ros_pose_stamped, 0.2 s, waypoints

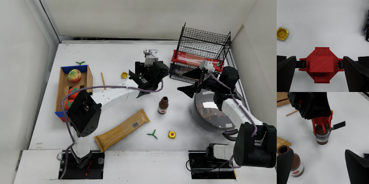R 323 -168 206, 40 91 -9, 92 -40 0, 80. L 395 -7 173, 88 2 -47, 2 -100 -1, 75. Camera -155 46 951, 49 -1 -87, 0 -100 1
right_pose: {position: {x: 0.3228, y: -0.1682, z: 0.2063}, orientation: {x: -0.616, y: -0.404, z: -0.565, w: 0.372}}
right_gripper: {position: 0.0804}
left_pose: {position: {x: 0.3950, y: -0.0071, z: 0.1732}, orientation: {x: -0.856, y: -0.008, z: -0.516, w: 0.008}}
left_gripper: {position: 0.0746}

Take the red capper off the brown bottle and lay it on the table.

right_pose: {position: {x: 0.3224, y: -0.1685, z: 0.2066}, orientation: {x: -0.618, y: -0.401, z: -0.566, w: 0.369}}
right_gripper: {position: 0.0797}
left_pose: {position: {x: 0.3937, y: -0.0101, z: 0.1729}, orientation: {x: -0.858, y: -0.007, z: -0.514, w: 0.000}}
left_gripper: {position: 0.0742}
